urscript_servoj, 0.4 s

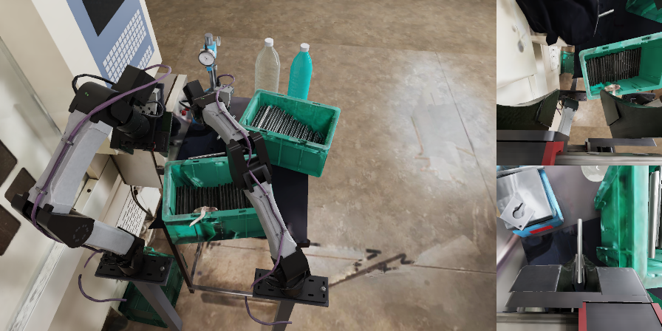R joints 37 142 135 -53 38 42, 505 43 95, 68 -26 -69, -30 -95 7, 10. L joints -21 72 100 -92 -11 -19, 199 176 301, 47 2 -88, 2 -100 -1, 87. Camera -326 -149 956, 61 8 -79, 13 -99 0
servoj([0.6461, 2.4867, 2.3529, -0.9235, 0.6626, 0.7358]) # right
rq_move(226) # right
servoj([-0.3582, 1.2603, 1.7468, -1.5999, -0.1893, -0.3349]) # left
rq_move(0) # left

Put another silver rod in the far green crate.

servoj([0.6177, 2.3834, 2.4718, -1.0464, 0.6168, 0.6510]) # right
rq_move(255) # right
